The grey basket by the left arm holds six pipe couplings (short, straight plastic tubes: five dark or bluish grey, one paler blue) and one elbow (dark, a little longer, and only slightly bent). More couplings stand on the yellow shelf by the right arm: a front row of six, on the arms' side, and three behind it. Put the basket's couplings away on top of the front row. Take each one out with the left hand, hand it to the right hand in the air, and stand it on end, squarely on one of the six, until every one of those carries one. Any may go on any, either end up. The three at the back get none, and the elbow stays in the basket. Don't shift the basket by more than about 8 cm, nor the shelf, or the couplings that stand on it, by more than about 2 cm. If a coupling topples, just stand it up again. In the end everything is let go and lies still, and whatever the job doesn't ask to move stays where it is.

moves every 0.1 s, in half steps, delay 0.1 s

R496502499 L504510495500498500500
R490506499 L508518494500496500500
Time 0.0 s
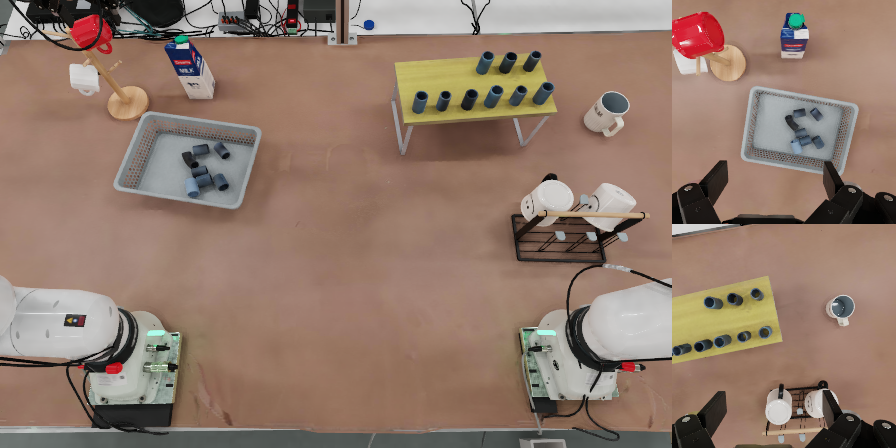C569 R643634409499600501599501490089e638591294 L380650409503600501600497500089e375589288

R475514495500496500500 L520546483500490500500
R461522494 L532568474500484500500
R440532491500494500500 L550602456500476500490
R426540485501492498500 L563624438500472500490
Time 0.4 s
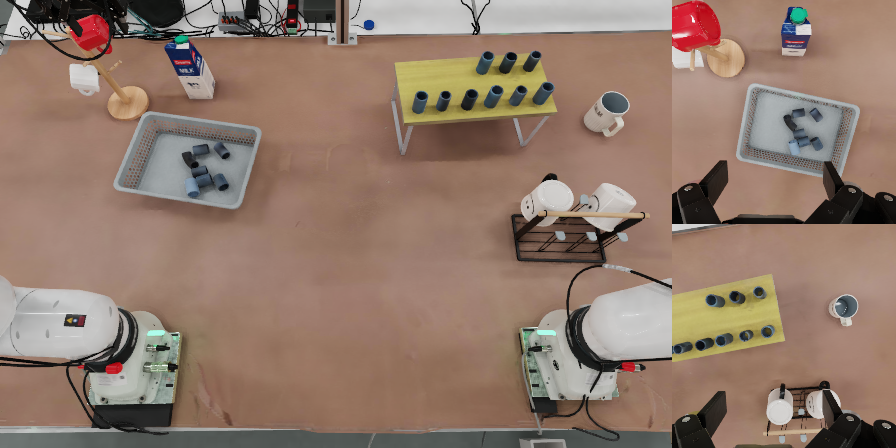C569 R640637409499600501600501492089e638591294 L382656408502600500600498505089e375589287

R411546478501492498500 L571644421502470501480
R404550472501492498500 L574656411502470501489
R402552468501494498500 L574660405502470501479
R403554466501494498500 L571662406502470501489
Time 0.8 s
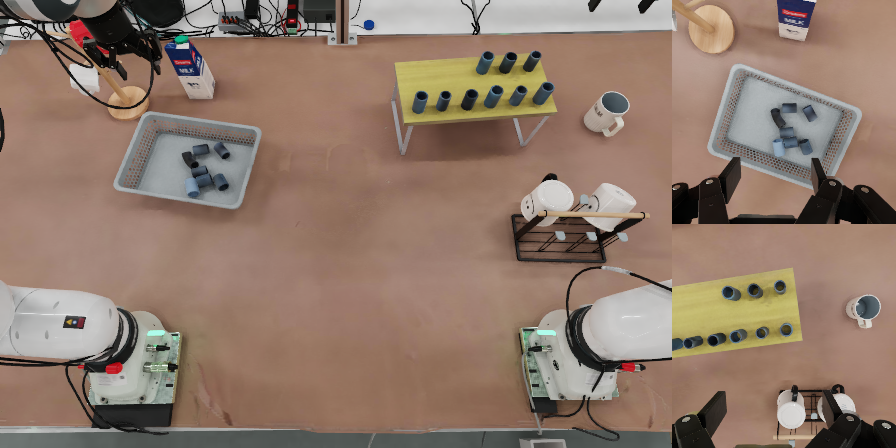C569 R625645408499600500600501498089e636591292 L395682399502600499598499522068e377589284

R405554467503494497500 L571660408502468501490
R406554469503494497500 L570660413502468501500
R408554470503494497500 L568656419503468500500
R411552470503494497500 L566656427503470500500
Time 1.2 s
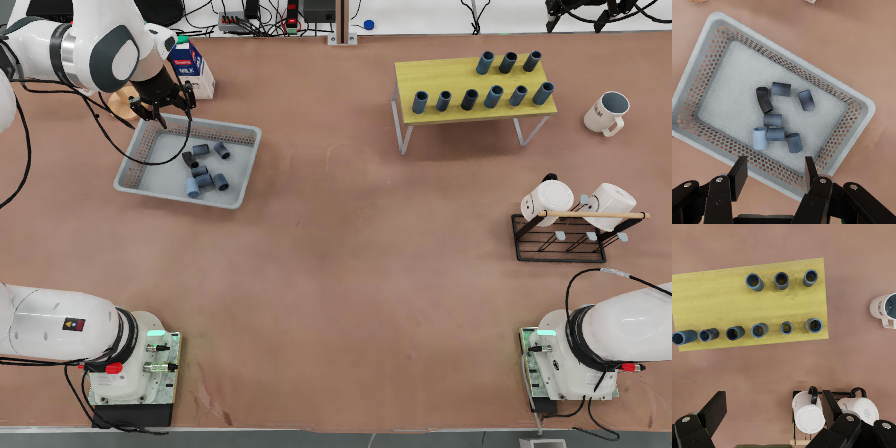C569 R609654405499600499600501502089e633590290 L405708387501600499593500537058e379589283

R420548475503494497500 L557652441502472501500
R428542477503494497500 L550648453500476500500
R443534481503494497500 L538632467499480502500
R453528484 L528618479500486503500
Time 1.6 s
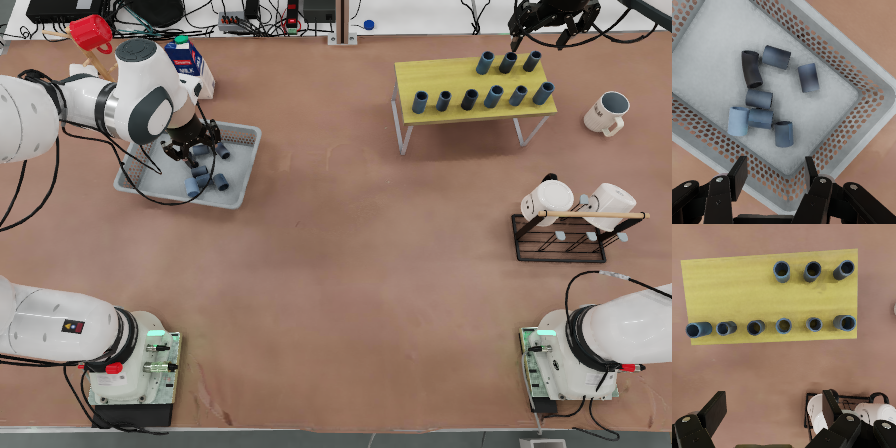C569 R596662402499600499600501507089e632590289 L413730378502600499587499549058e381590290

R468520489 L516590490500492503500
R477514494503500497500 L511568496
R487506497 L506546499
R496502499 L503532503
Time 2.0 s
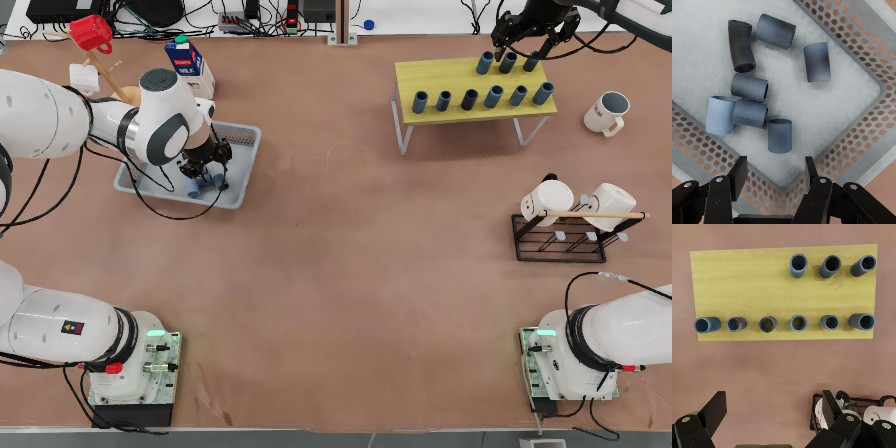C569 R591665400499600499600501508089e631590289 L415742376502600498585500552058e383593299

L502520504
L501514506
L499508504
L499504504
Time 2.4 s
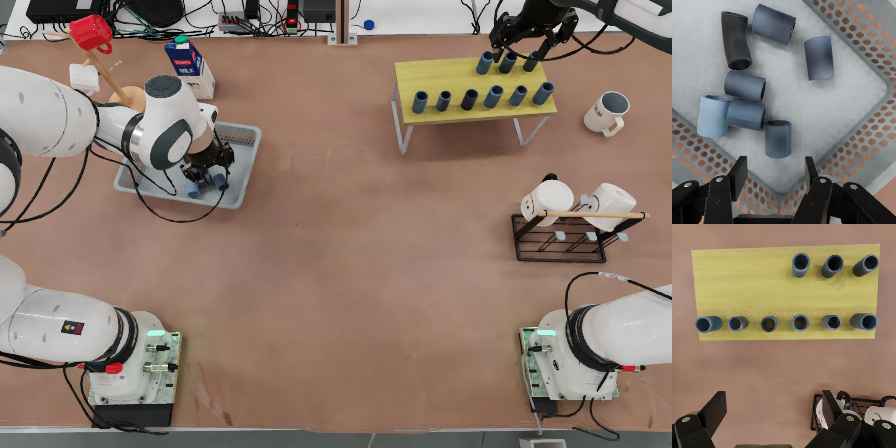C569 R591665400499600499600501508089e631590289 L416746376502600498585499552058e383595302

L498500506
L498500506
L498500506
L499500504
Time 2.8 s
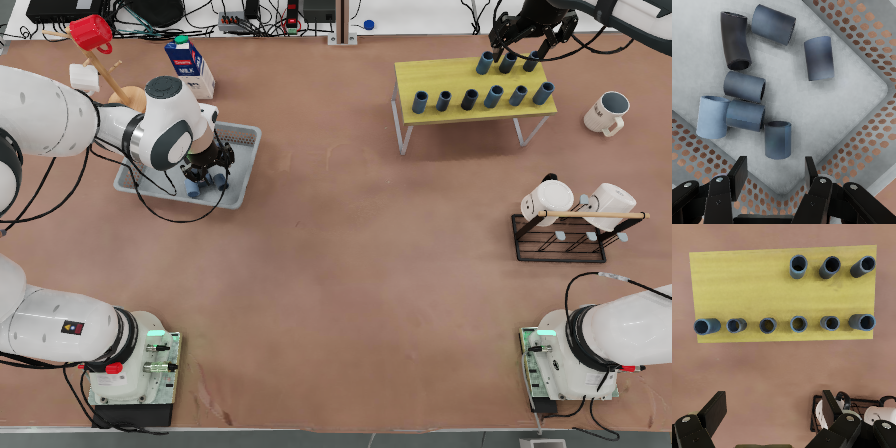C569 R591665401500600500600500508089e631590289 L416746376501600498585500552058e383595302

hold
hold
hold
hold
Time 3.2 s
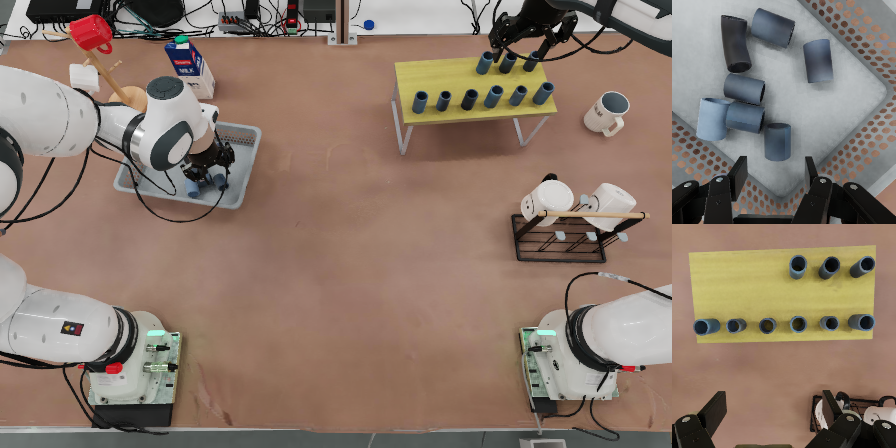C569 R591665401501600500600499508089e631590289 L416746376501600499585500552058e383595302

hold
hold
hold
hold
hold
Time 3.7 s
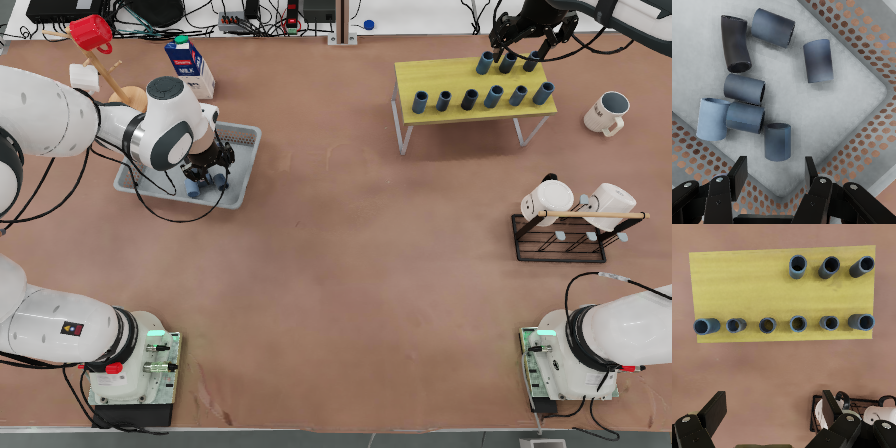C569 R591665400501600500600499508089e631590288 L416746376501600499585500552058e383595302

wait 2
L502506501
L502514501
L502532501
L502546501
L502558501
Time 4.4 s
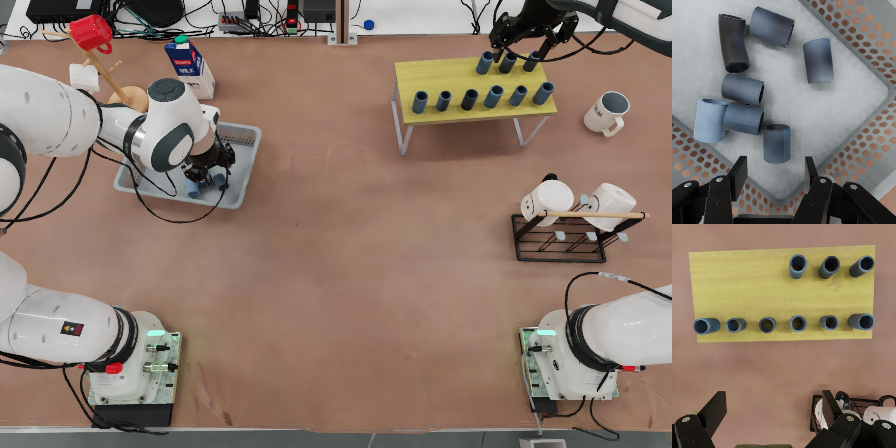C569 R591665400501600500600499508089e631590288 L416748376501600499585500552058e384596304

L502562501
L503554503
L503544503
L503530503
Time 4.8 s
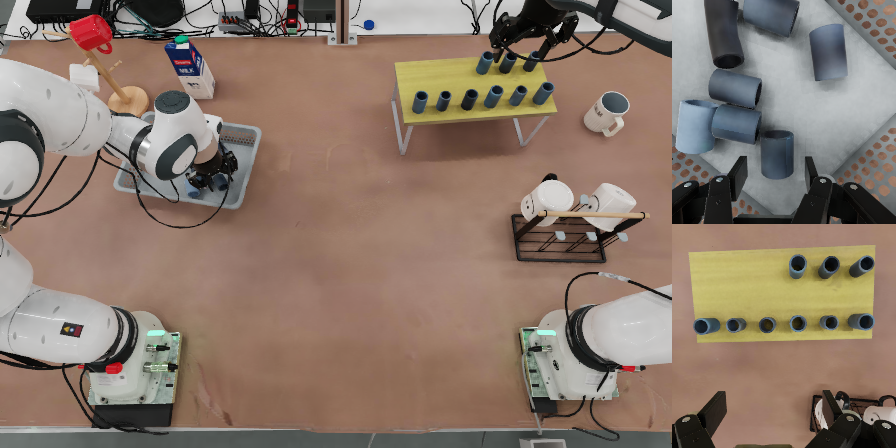C569 R591665400501600500600499508089e631590288 L415758376501600499585500552058e385599310

L502518501
L500508503
hold
L502498504
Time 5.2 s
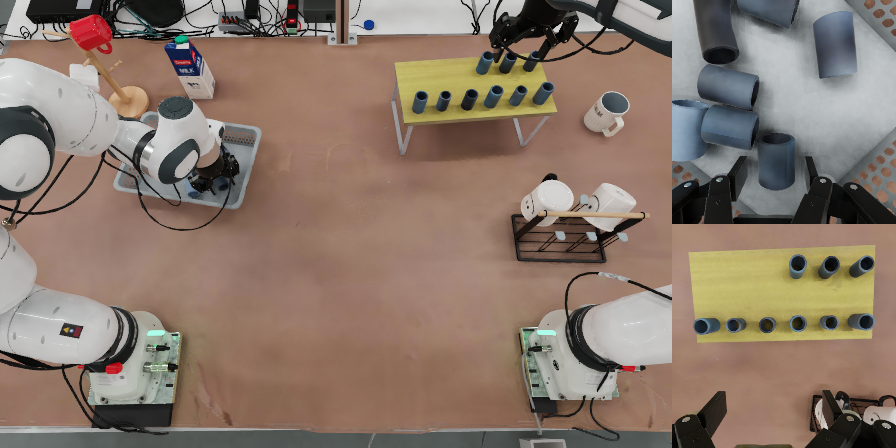C569 R591665400501600500600499508089e631590288 L415760375501600499585500552058e386601313

L502496504
L502496504
L500496503
hold
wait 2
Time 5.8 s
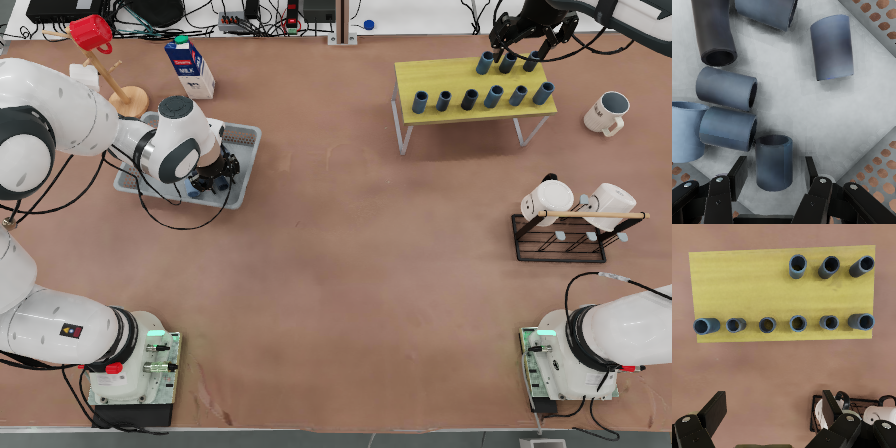C569 R591665400501600500600499508089e631590288 L416760376501600499585500552058e386601313

hold
R494500501 L498498499502500501460
R489500501499500504500 L498498499502500501460
R473502501499500507500 L500488497500500500460
R459504499500500513500 L501478498500500500460
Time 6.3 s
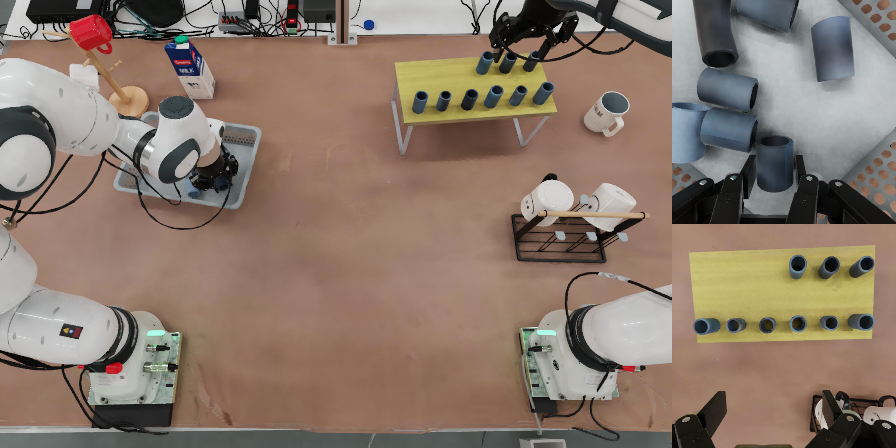C569 R591665401500600501600500508089e631590288 L416760376500600499585500552034e386601312

R433506496498500522500 L501448498500500500467
R411510494497502529500 L500420497500500500467
R390512491496500533488 L505384497500506497467
R376512493496500533488 L514356493498512493490
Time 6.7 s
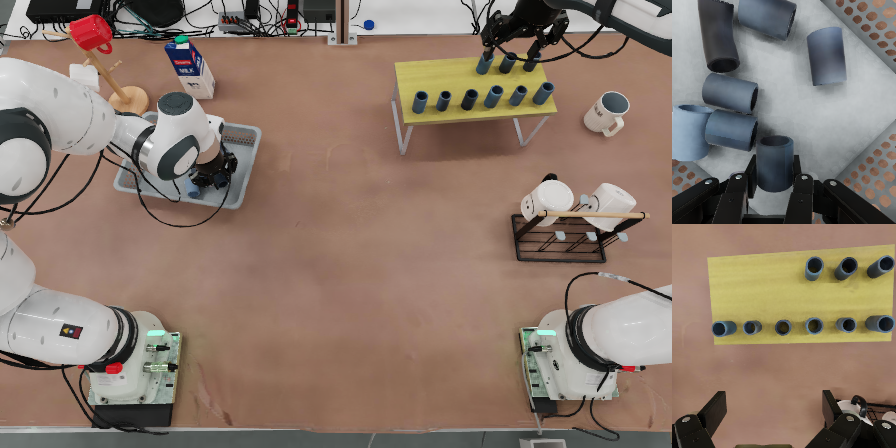C569 R582665400490600501599509507088e630590288 L416754378500600500585500552034e385598308

R361514491495500535477 L531352494499532486490
R352516493495500535489 L543360499501548480490
R349516494495502535489 L563382506505570473490
R349516496495502535500 L582404511507584467490
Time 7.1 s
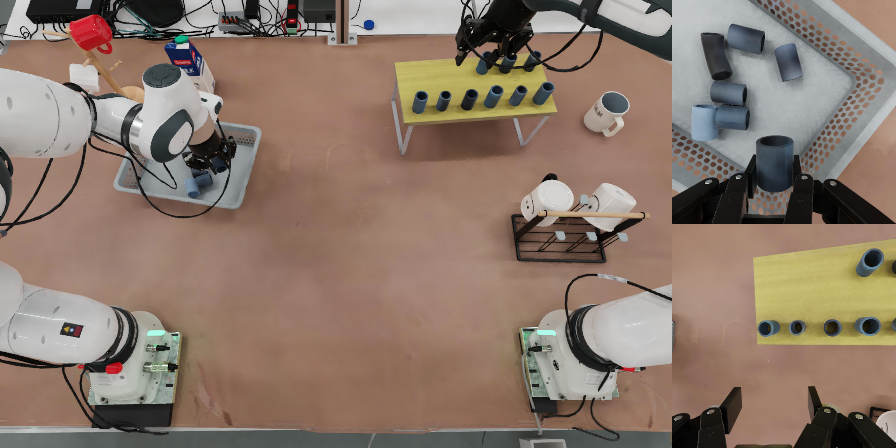C569 R563667399475597501597525507065e628591290 L422734379507600501594493534033e383592296

R349516496493504536500 L604416519511594465490
R350514495493504536500 L619420526515598463490
R350512495493504536500 L631418531521598463490
R350512495495502535500 L637416536525598461490
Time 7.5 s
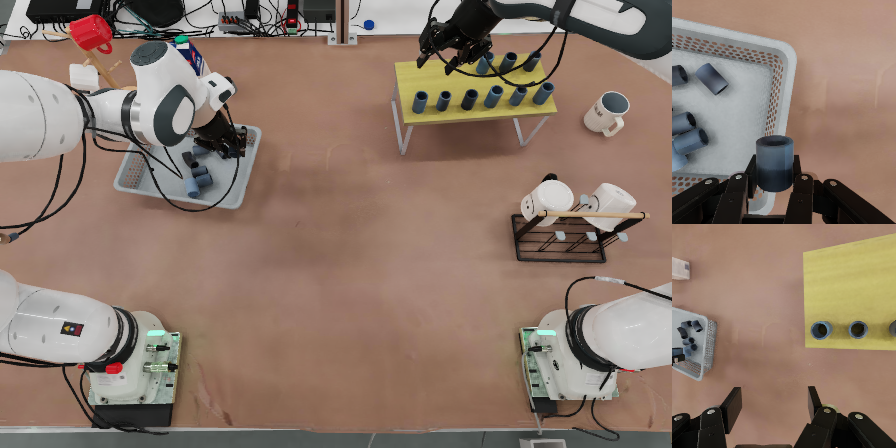C569 R543669398460592500591540505065e626592293 L439722383524597502596476485033e383591291

R352510496495502535500 L640416539531598460490
R354510497493502536500 L641418540536598460490
R362508500496500536500 L643420544542596459490
R372504503496498536500 L645424545545592459490
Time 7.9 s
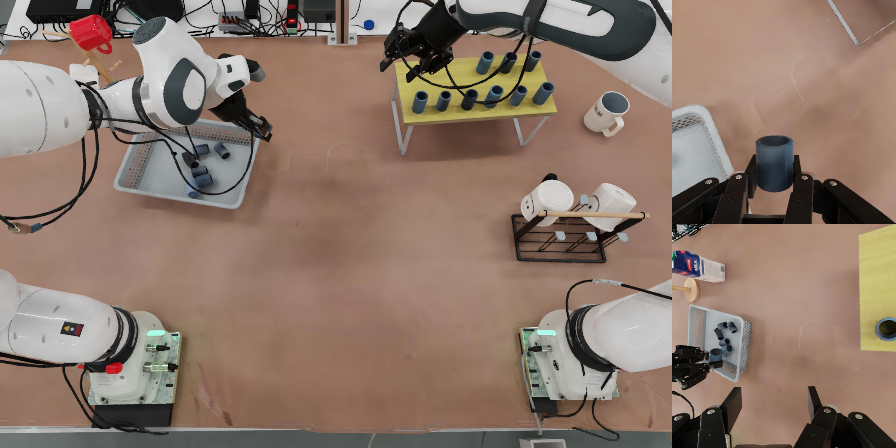C569 R523671397446584500584554503065e622594297 L459708388542591503571469437033e385591292

R387502504496498533500 L637428544547588459490
R396500507496498530500 L630432544549586460490
R405504507497498526500 L613440540549576463490
R410510508496498523500 L600446539545568465490
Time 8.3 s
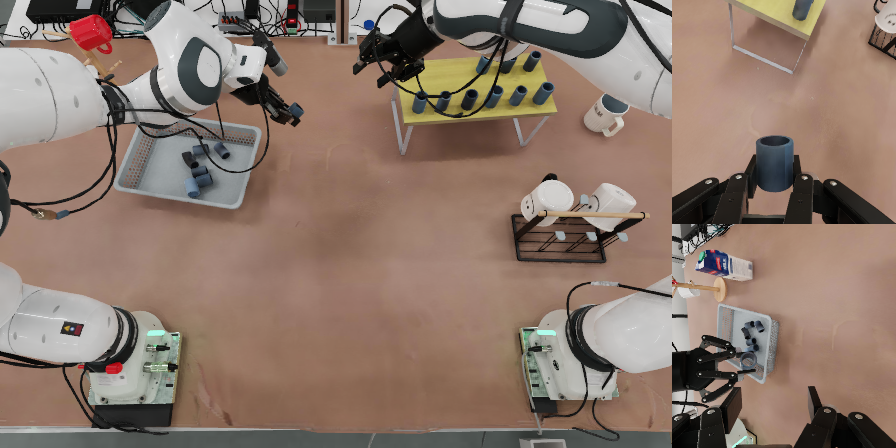C569 R511672396436577499577564502065e619596301 L478698393557582503531481407034e387593296

R413520508497498519500 L580456533538554470490
R413528508497498516500 L567462530533542473490
R417534509498498512500 L546472523522528477490
R420538509497498510500 L534478518515520482490
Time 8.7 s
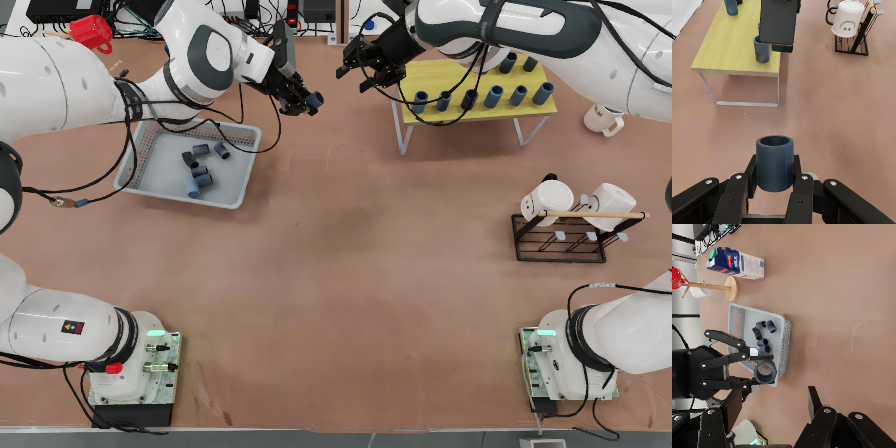C569 R502677396433574499574567502065e616599305 L488692396566575502507497400034e388595300

R428536508498500509500 L520484514507510485490
R434532507498500509500 L514486512503506487490
R444522508498500509500 L511488509502504488490
R451514506498498509500 L511490509501504490490
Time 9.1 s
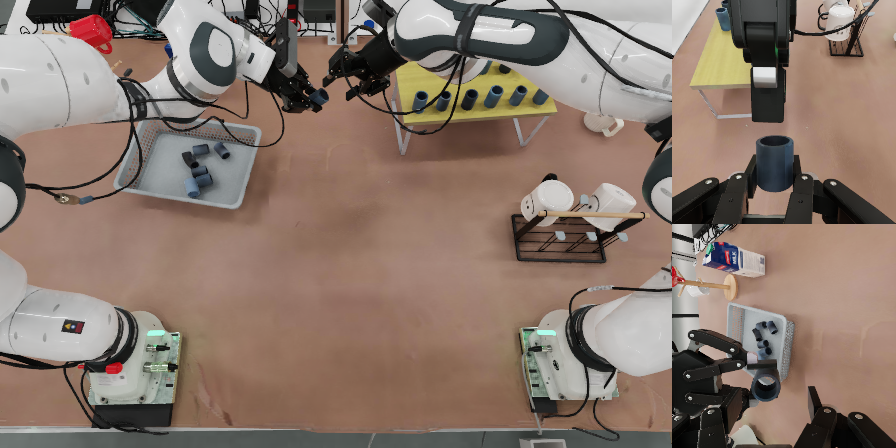C569 R495683396432574499574568502065e613602308 L489692397567574502503500400034e388595301

R460504508498498509500 L511490509501502490490
R467500509498500509500 L509490508501502490490
R472496508498500509500 L508494506499502492490
R474496507498500509500 L505498504499502494490
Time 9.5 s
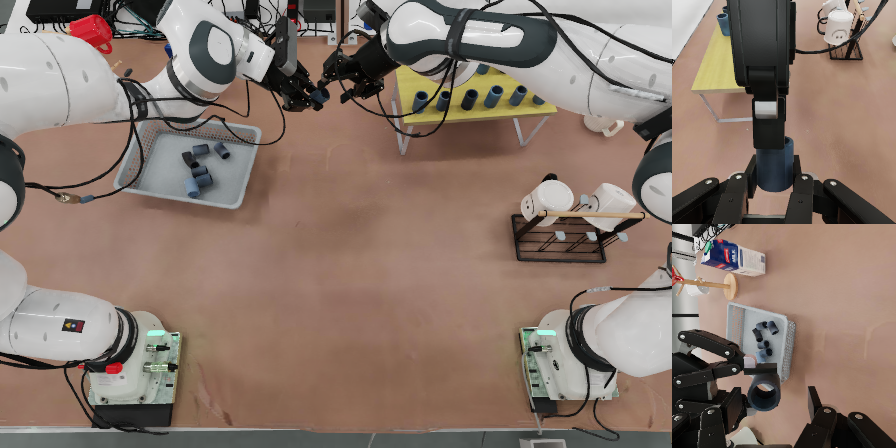C569 R493685396432573499573568502065e611603310 L490691398569573502502501400034e387595302

R473494504496498507500 L503498503
R473494504496498507500
R476496504498498506500
R483500502
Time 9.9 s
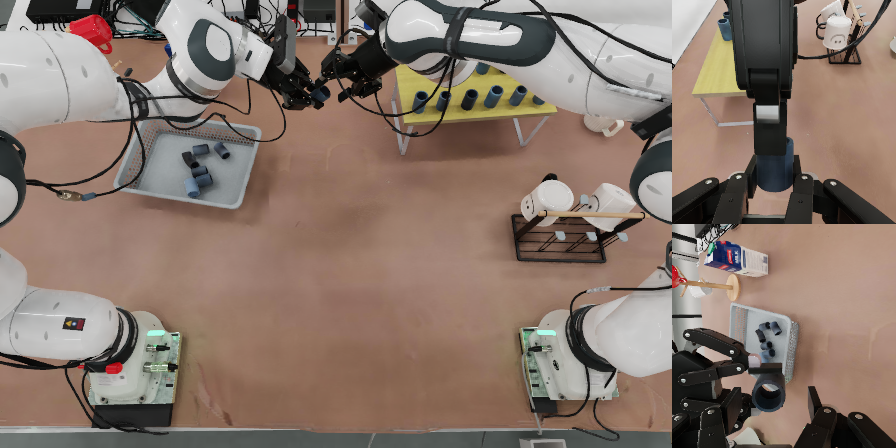C569 R491684397430572499572570502065e611604311 L490690398570571501502500400034e387596303

R492500501
hold
R503498497
R504496495
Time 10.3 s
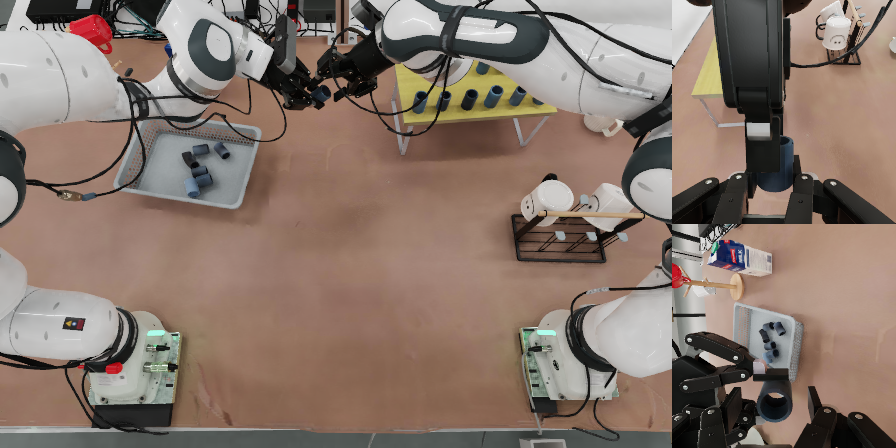C569 R489684397430571498571570502065e610605312 L491690398570571501502500400034e387596303

R505498497
R505498497
R505498497
R505498497
R507498498
R507498498
R507498498
R507498498
R507498498
R507500498
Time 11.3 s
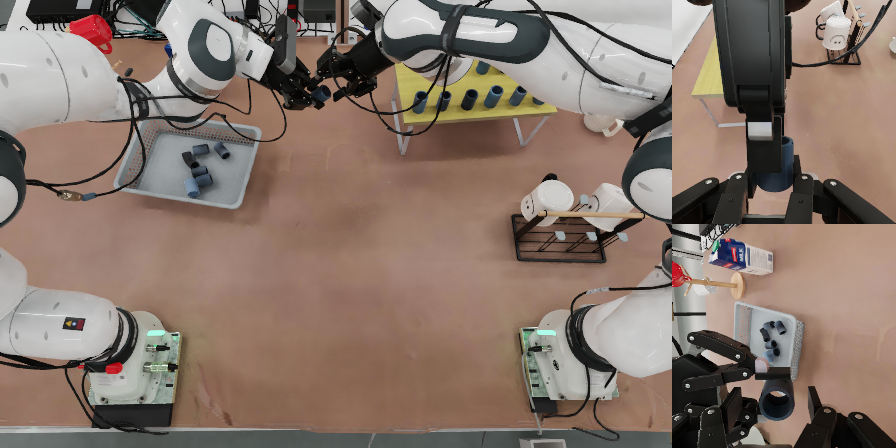C569 R489684397429571498571571502065e610605312 L491690398570571501502500400034e387596303

R505502497
R505504497
R503504497
R503504497
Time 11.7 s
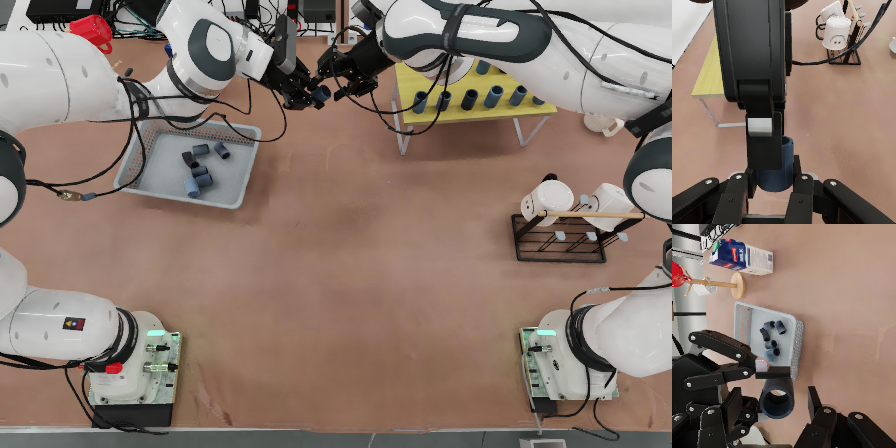C569 R490684397430571498571570502065e610605312 L491690398570571501502500400034e387596303

hold
hold
hold
hold
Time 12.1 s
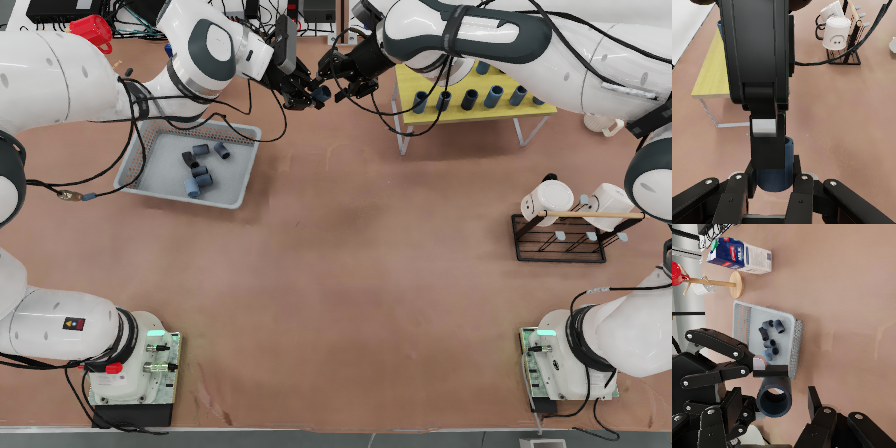C569 R490684396430571497571570502065e610605312 L491690398570571501502500400034e387596303

hold
R500500503500502500460
R499500502500500500460
R499500502500500500460
R499500502500500500460
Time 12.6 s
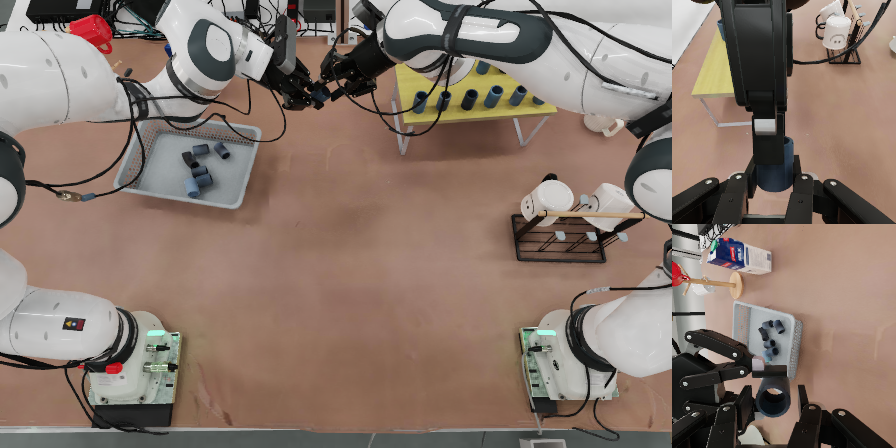C569 R490684396430571498571570502040e610604312 L490690398570571501502500400034e387596303

R499502502500500500468
R499502502500500500468
R499502502500500500468
hold
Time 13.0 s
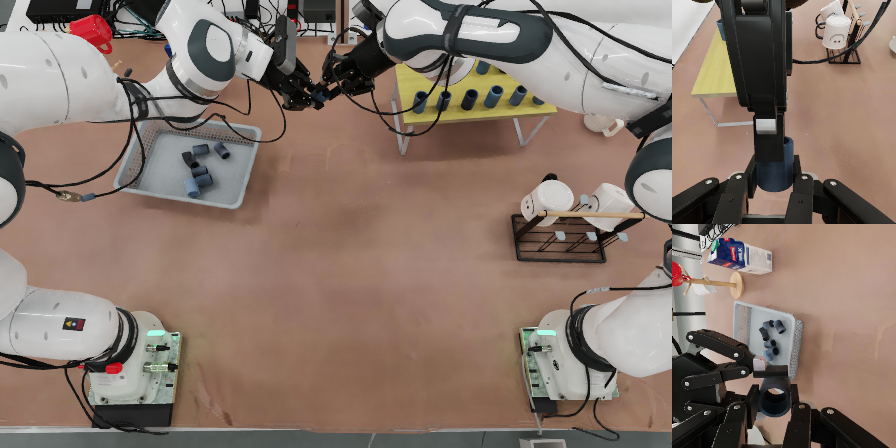C569 R490684396430571498571570502033e610604311 L490690398570571501502500400033e387596303

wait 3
L500500503500500500518
L500500503500500500518
L500500503500500500518
L502500501500500500512
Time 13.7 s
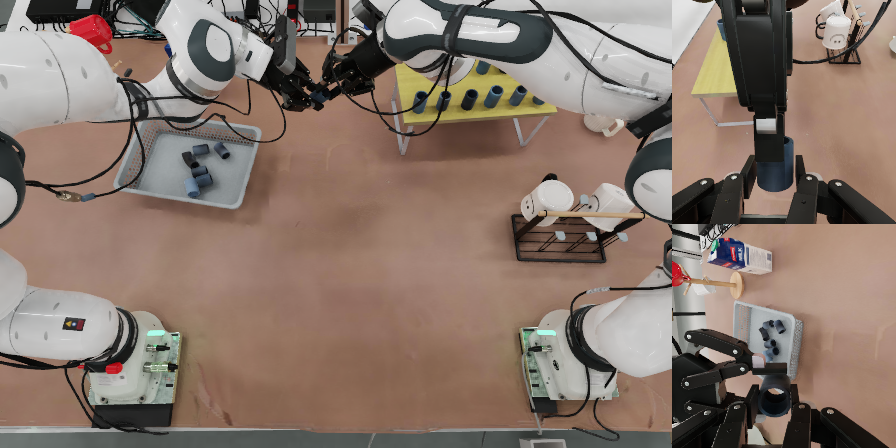C569 R490684396430571498571570501033e610604312 L490690398570571501502500400051e387596303

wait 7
R504498501 L493500502
R512496502 L487500503
R534490503 L463504500497498500500
R559486505501500498490 L439506498495494503500
R588484503501500493490 L410516492481482510500
